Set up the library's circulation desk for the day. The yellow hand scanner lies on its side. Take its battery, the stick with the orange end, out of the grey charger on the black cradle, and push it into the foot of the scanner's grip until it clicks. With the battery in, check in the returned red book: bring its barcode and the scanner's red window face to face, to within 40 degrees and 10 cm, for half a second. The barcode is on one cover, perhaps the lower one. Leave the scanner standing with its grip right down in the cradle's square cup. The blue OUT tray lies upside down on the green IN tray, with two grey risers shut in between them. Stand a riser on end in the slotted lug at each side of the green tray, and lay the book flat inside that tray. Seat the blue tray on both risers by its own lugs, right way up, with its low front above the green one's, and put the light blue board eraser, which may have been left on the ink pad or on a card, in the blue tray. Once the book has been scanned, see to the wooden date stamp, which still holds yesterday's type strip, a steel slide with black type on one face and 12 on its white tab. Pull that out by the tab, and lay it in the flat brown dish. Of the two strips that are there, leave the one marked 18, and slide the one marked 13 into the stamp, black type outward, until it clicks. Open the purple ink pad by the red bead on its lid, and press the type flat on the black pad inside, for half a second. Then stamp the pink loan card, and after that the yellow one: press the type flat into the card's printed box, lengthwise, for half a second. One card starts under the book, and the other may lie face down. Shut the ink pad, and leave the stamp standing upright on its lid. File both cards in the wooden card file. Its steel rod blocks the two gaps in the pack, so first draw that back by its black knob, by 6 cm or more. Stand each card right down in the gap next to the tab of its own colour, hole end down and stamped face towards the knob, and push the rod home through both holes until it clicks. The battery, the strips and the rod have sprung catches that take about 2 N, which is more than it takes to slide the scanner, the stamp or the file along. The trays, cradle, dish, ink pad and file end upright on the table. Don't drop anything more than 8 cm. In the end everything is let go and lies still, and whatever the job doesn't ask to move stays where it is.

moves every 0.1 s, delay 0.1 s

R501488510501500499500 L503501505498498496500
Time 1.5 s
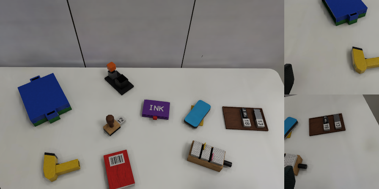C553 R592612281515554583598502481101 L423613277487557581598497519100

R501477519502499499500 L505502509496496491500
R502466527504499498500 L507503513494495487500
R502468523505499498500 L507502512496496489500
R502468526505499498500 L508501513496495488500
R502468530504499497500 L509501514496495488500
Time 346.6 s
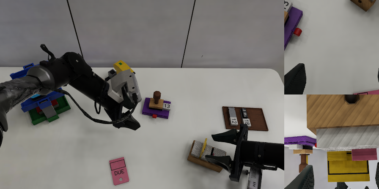C553 R551656317421552532461498408061 L496641331559580493523475406074

R503488495 L497513487489487510500
R499490498 L496515485487484511500
R499491500 L496515484487483512500
R499491500 L495515485488482512500
R499491500 L495515485489482513500
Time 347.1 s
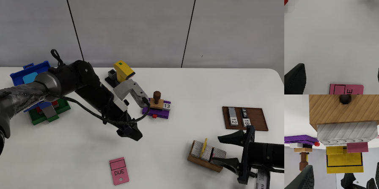C553 R554654315421552531462498408061 L496646324549586488544463418074

R499493500 L495514486490482513500
R499496500 L494514487491481513500
L494513487492481513500
L493513488493480513500
L493513489494480513500
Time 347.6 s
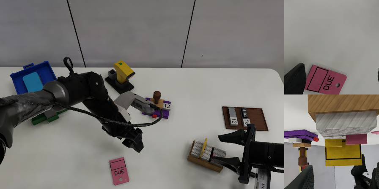C553 R553652315420551532463499407061 L494651316536592484569462439074

L492512489495480513500
L492512490497479513500
L492511490497479513500
L492511492499478512500
L492510492499478512500
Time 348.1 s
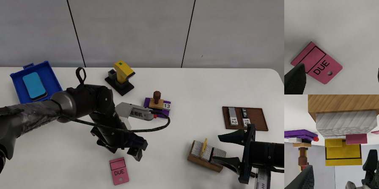C553 R553652315420550532463499407061 L492655310523596484589473464074

L492510493501478512500
L492509493501478511500
L492509494503478511500
L492508495503479510500
L495505498503485507500
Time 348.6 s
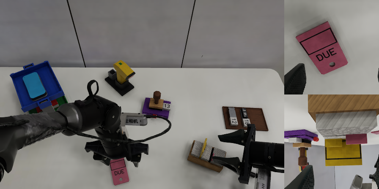C553 R553652315420550532463499407061 L490659306510599488599489494074

L496504499504487505500
L496504500505487505500
L496504499505486505500
L495505499505485505492
L495505498506484505492
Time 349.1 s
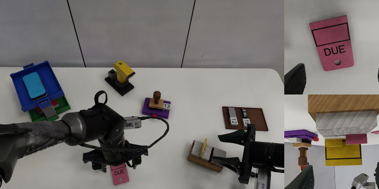C553 R553652315420550532463499407061 L488661304503600493599498514072

L496504499505486504500
L498502501504491503500
L500501503503496501500
L501500503
L501500503
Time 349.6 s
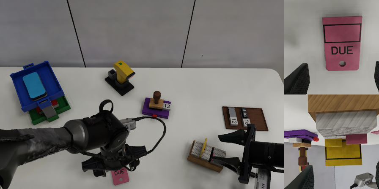C553 R553652315420550532463499407061 L486662303498600497596503529066

L501501503
L501501503
L501500502
hold
hold
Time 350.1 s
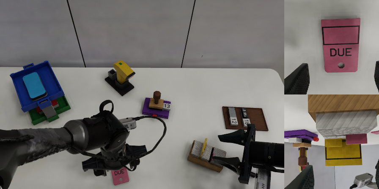C553 R553652315420550532463499407061 L487662304498600498596502528066

hold
L500509502
L499516503
L499517503
L498518502
L497516501
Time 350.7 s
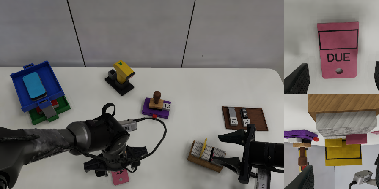C553 R553652315420550532463499407061 L487665304499600499596501528066

L497515501
L497512501
L497512501
L497512501
L497513501
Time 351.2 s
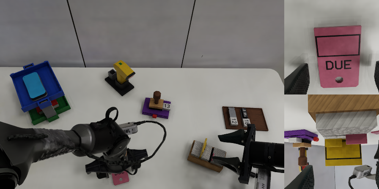C553 R553652315420550532463499407061 L487670304499600499596501527066

L497513501
L497510501
L497507500
L497505500
L497505500
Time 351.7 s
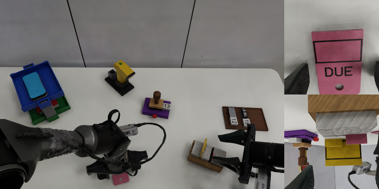C553 R553652315420550532463499407061 L488672304499600499596501527066

L496505500
L496505500499498501473
L497504500499498501473
L499504501500499500486
L499504500499499500495
L500504499499500500495
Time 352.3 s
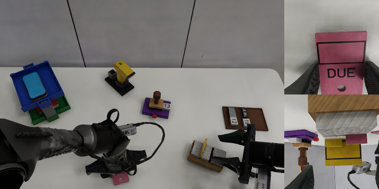C553 R553652315420550532463499407061 L487672305499600499596501528045

L500504499499500500495
L500504500500500500505
L500503500
L500504499
L500504499
L500504499
L499504500
L499504500
L500504500
L500489499
L501474499
L513471501502505495500
L525471504505511490500
L536477505507516486500
L543481505509518484500
L545481507511518483500
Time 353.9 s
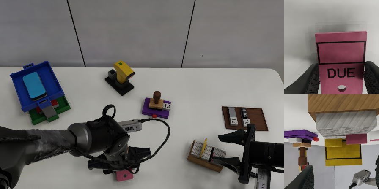C553 R553652315420550532463499407061 L492665305507600503598493518045

L545480507512518482500
L543479507513518483500
L542479506514518484500
L539479504515517486500
L537479504516517486500
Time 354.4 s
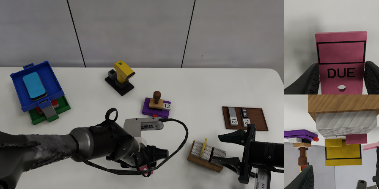C553 R553652315420550532463499407061 L507661308529595514596472491045

L534478504517516487500
L533478505518516488500
L531478505520515489500
L529478506521515490500
L525479507522514492500
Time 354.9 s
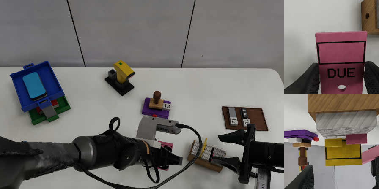C553 R553652315420550532463499407061 L519656310547585526586464463045

L523479507523513494500
L519481508523511495500
L517482508524511497500
L513484509525509499500
L509486509525508501500
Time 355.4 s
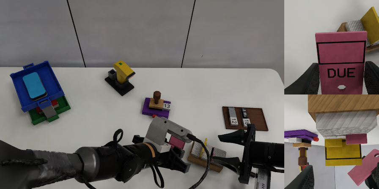C553 R553652315420550532463499407061 L525651313557571541575475439045

L505487509525506503500
L503488510525505504500
L500490510525504507500
L497491510524503508500
R492490507498497498500 L495493508522502509500
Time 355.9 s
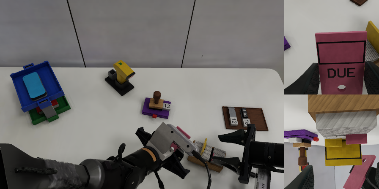C553 R553652315420550532463499407061 L526649317557558558570503428045

R484480515496494497500 L493495507519501509500
R482478517494493497500 L494496506516501508500
R478481516489494496500 L492498506516500510500
R473484515485494495500 L490499506517500512500
R480490511487497496500 L493498504513500509500
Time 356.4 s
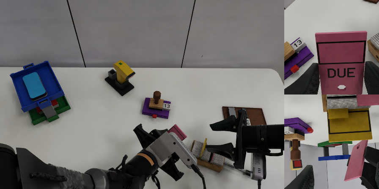C553 R546645321418554520472493404061 L522650320551550570565530431045

R477492510486499494464 L491499504513500510500
R473493510485500493464 L489500504514500512500
R478495509487501494478 L492500503511499510500
R479498507487502494500 L491501503511499510500
R480502505488503494500 L491501502510499509500
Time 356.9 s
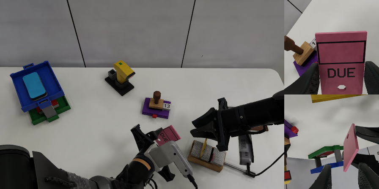C553 R535640324422562506475478406026 L518652322544545578558552437045

R479503505488503493500 L491500502510499510500
R485504504491503495500 L494499501508499507500
R488506503492503495500 L495499501506499506500
R490507502493503495500 L495499500506500506500
R490507503494503495500 L495500500505500506500
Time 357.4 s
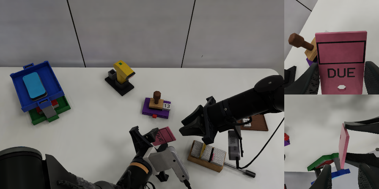C553 R528639324426567498473467410026 L514653323538541583551565444045

R491507503495503496500 L496499500505499505500
R492506503495503497500 L497499500504499504500
R492506503495503497500 L497499500504499504500
R492506503496503496500 L496499500504499504500
R494506503497503497500 L497499500504500503500
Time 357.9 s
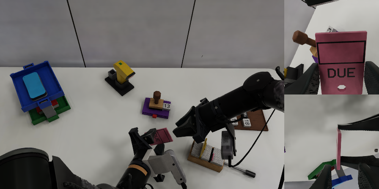C553 R524640323429570494470462412026 L512654323535539585546572448045

R497505504498503498500 L499498500
R499505505 L500497500
R500504505 L501496499
R500504505 L501496499
R500504505 L502496499
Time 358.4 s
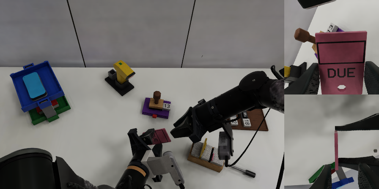C553 R523641323430571493468461414026 L511655323534538586544574449045

R500503504 L502497499
R500502503 L501497500
L501497500
L501498500
L501498501
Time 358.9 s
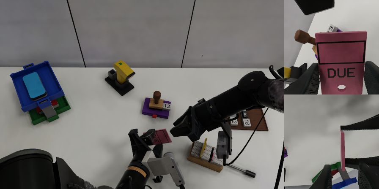C553 R523642324430571495467461414026 L511655323534538586544574449045

L501498501
L501498501
L500498501
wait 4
R495506499
R490510499
R488512499
R491508499
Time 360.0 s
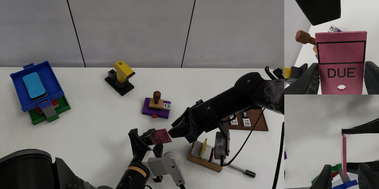C553 R522644324431572494467461414026 L511654323535538586544574450045

R493507499
R493507498
R493508497
R493508497
R494508497
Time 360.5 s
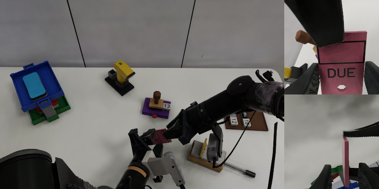C553 R519646324431572495467462414026 L511654323535538586544574450045

R494508497
R495506497
R497504497
R499503497
R500502497
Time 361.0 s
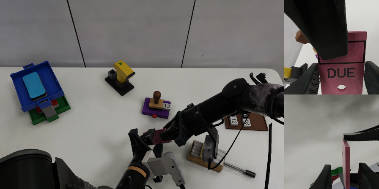C553 R517648324431572495467462414026 L511654323535538586544574450045

R500502497
R500501497499500500474
R500501499499499500474
R500500499500499500488
hold
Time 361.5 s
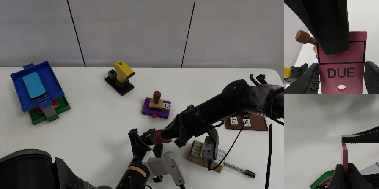C553 R517649323431572495467461414003 L511654323535538586544574450045

hold
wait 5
L500500500500499500519
L501500500499499500519
L500500500500500500512
hold
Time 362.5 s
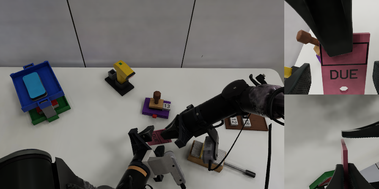C553 R517649323431572494468462413004 L512654323534538586545574450063

L500502499
L499502499
L499502499
L493495488
L487487476500499500500
L485482470
L485475487501496497500
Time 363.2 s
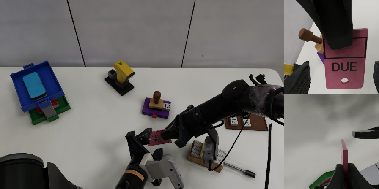C553 R517649323431572494467461414004 L510651319534538586545574450064

L485469506502493495500
L486465519502492493500
R504497502504497498497 L485465524502491493500
R509495503508495496497 L487466526502492493500
R512492505511492494497 L488467526502492493500
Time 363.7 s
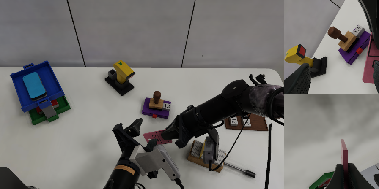C553 R517649323432573493468462413004 L504638322529532590556571457064

R512489506514491493497 L488468526501493493511
R512489507515490493497 L488468526501493493511
R512489508515490493497 L488468527501493493506
R509491508512493495497 L492479518500496496500
R509491509512493495497 L492480518500496496500
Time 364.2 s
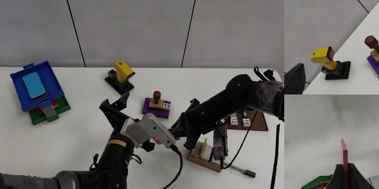C553 R522647323439579496477477405004 L498624333521526594568566467075

R510490509513493494497 L490478521500496496500
R512488511515491493497 L489472526500495495500
R508490510512494495497 L492479520500496496500
R508490511513493495497 L493480521499498497500
R509489511514493494497 L492480525499498497500
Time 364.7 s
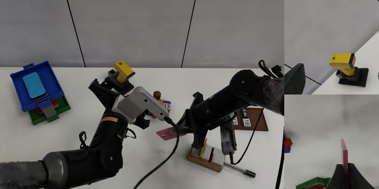C553 R526644325445584500485490402004 L494615342516524596574562473075

R512487513516491493497 L491476530499498497500
R509489512513494495497 L493482522
R509488512513493495497 L497485525498502498500
R510487513514493494497 L500487530496506499500
R512485514516491493497 L502485536495508499500
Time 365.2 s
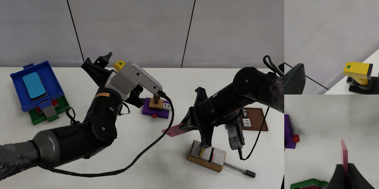C553 R530642326452587504495502400004 L490608353514525596577558474075

R515482516519489490497 L512490537494514501500
R517480517521488488497 L523497535492519502500
R519478518522487487497 L532506525491524504500
R520476518522486486497 L536511515491526504500
R519475518521485486497 L538517504491526504500
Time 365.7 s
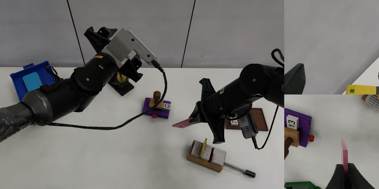C553 R537636330463592515512521403004 L493604367532533589571554455075

R519475518521485485497 L537521497490525504500
R518475516520485485497 L535525490489525504500
R518475514519485484497 L533527486489525504500
R517475512518484484497 L531529481489524503500
R516475510518484483497 L529530477488523503500
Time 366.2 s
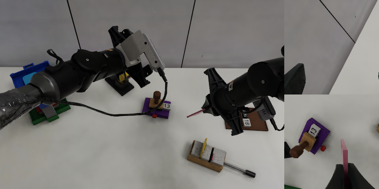C553 R545629334478593530536537414004 L506612365556546569549549428075

R514477507516483483497 L525532473487523504500
R513479505514483482497 L523533470487523504500
R509485503510487487497 L516524477490517503500
R508489500508487487497 L514524475489516503500
R507491497507486486497 L513526472489517504500
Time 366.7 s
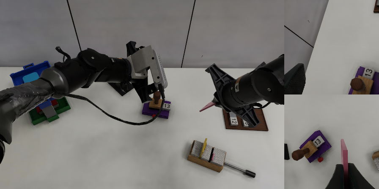C553 R550623336490590542560539430004 L514623356569558544526537411075

R505493497505488488497 L510522477490514503500
R504500492502487487497 L509524472489515503500
R503506487500485486497 L508526469487516504500
R502506488500487488497 L506521473489514503500
R501512483497486488497 L504523470488515504500
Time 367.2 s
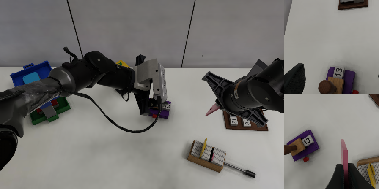C553 R552623332498590543576529442004 L517632346572566522507525403075

R500518478494486488497 L504524466486516504500
R500516480494488489497 L503520470488513503500
R500519478492488490497 L501521468487513503500
R500523475490489490497 L500520467487514504500
R499524475490489491497 L500519467487514504500
